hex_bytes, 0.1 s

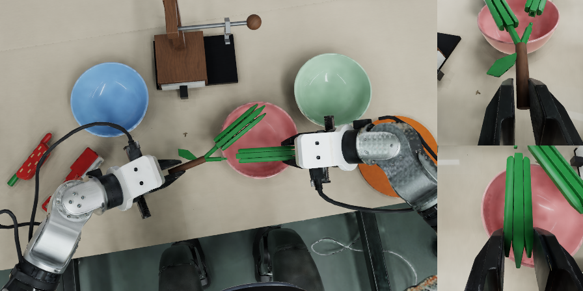R 113 726 126, -72 70 5, -8 -15 99, 22. L -65 726 99, 80 49 35, 37 6 -93, 11. Camera 816, 0 98 19, 100 0 0

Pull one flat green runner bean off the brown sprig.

800800800800800800C997F57FE8028067F07F7F25
